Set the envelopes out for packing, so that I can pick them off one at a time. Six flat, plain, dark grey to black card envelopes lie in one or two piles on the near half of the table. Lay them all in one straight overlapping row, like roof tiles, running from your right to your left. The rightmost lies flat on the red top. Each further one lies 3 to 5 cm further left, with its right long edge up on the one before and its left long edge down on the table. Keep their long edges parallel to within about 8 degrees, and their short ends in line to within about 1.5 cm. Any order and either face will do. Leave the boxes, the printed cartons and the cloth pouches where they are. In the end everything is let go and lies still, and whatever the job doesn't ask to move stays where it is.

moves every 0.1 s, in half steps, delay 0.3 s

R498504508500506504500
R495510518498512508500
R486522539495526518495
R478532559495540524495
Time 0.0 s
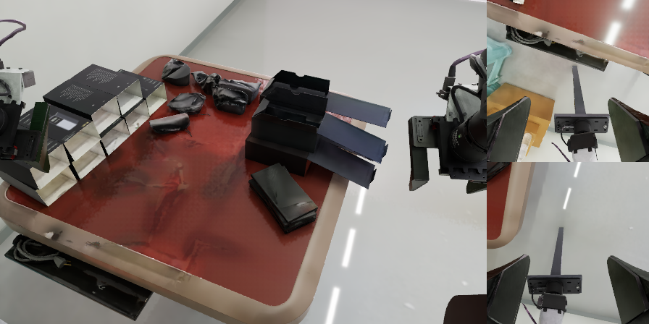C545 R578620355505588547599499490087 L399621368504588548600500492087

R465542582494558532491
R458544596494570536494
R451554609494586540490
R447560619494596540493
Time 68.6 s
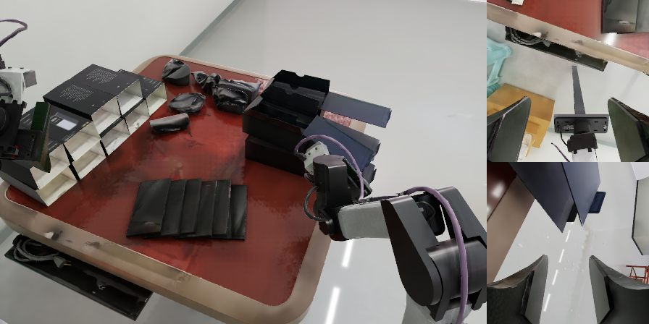C545 R563673402542535584564423500046 L400621369504588548600500491086

R488442529535496460500
R488444525532498466500
R489444521530498476500
R487442519527498484500
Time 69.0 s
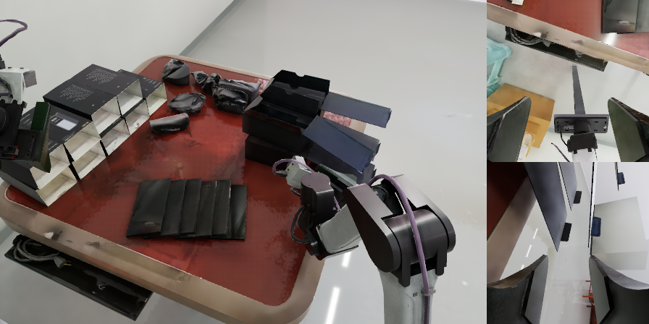C545 R560675407542516589540408498046 L400621369504588548600500491086

R487440517525500491500
R487444515522500497500
R487454513518500501500
R489462511516500503500
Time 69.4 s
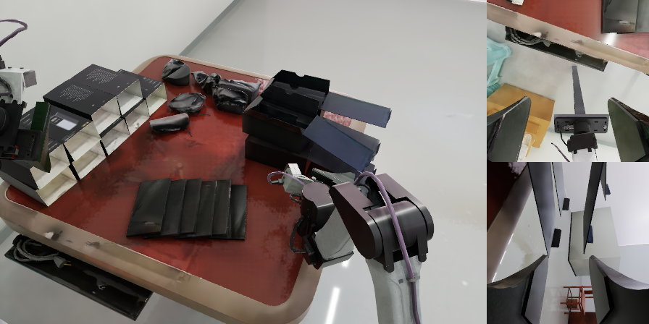C545 R560675408541506591526404494046 L400621369504588548600500491086

R489466511516500505500
R489472509514500505500
R492482505508500502500
R494494502
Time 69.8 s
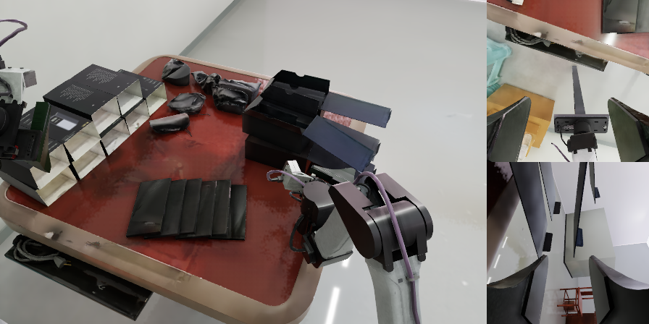C545 R560672409541501591524403490046 L400621369504588548600500491086

hold
hold
hold
hold
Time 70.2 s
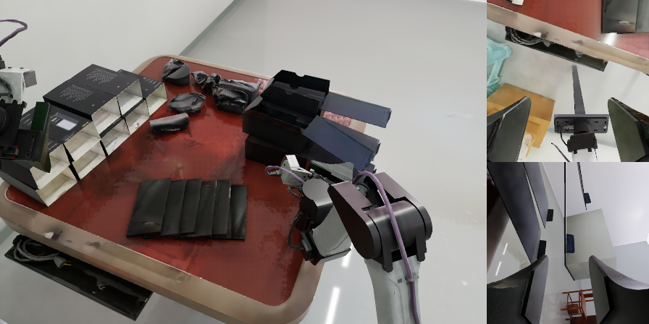C545 R559668411541497591526404486046 L400621369504588548600500491086

R502502504
R505502510
R511502523
R516504531
R520506539496500500495
R529510542494502498495
R529514542492500498494
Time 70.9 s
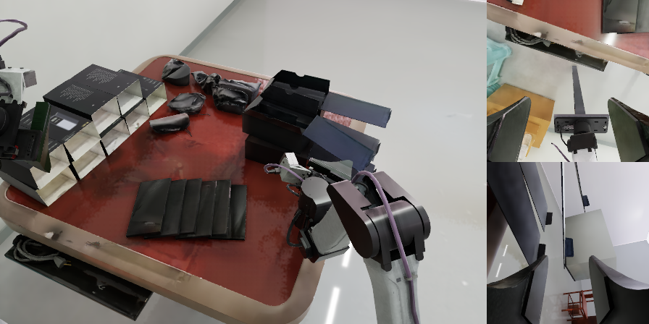C545 R558667413541496591526405484046 L400621369504588548600500491086

R526518538490498497500
R518520527488496497484
R513518519490496497486
R509518511490496497476
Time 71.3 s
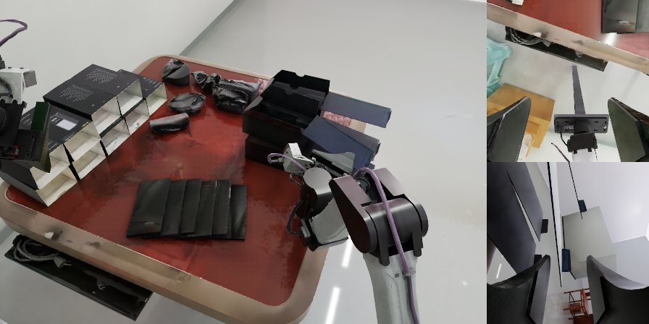C545 R561666419543494590526405481039 L400621369504588548600500491086

R509518509492496498484
R510516507492496500491
R510514507492498500500
R510510505494498500500
